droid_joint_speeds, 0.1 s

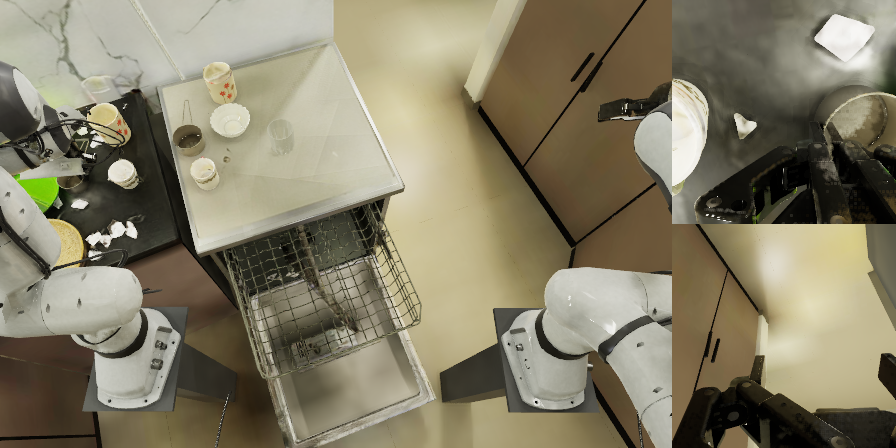R joints -6 -63 -6 -161 -1 127 -11, 349 -535 386, 49 0 -87, 1 100 0, 88. L joints 5 18 20 -140 -9 157 20, 431 703 26, -1 6 -100, -17 98 6, 7. Camera -191 17 1051, 42 0 -91, 0 -100 0

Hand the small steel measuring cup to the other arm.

[0.13, 0.18, 0.06, 0.04, 0.15, 0.07, 0.07, 0.00, -0.07, -0.24, 0.11, -0.06, 0.22, -0.18, -0.14, 1.00]
